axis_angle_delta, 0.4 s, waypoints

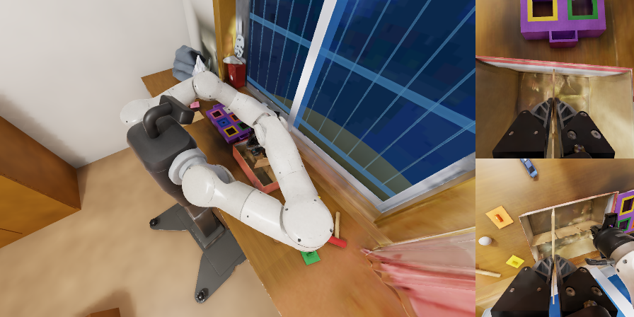R 344 -215 250, 29 4 -96, 47 86 18, 3. L 433 -48 94, 6 21 -97, 96 -27 0, 3. Camera -110 -435 913, 41 40 -82, 70 -71 0

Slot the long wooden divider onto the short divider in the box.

right position: 1.0 0.9 -2.7; rotation: -0.68 0.00 0.73 16.8; gripper: 0.0
left position: -0.1 0.0 -0.3; rotation: -0.05 0.29 -0.95 0.5; gripper: 0.0
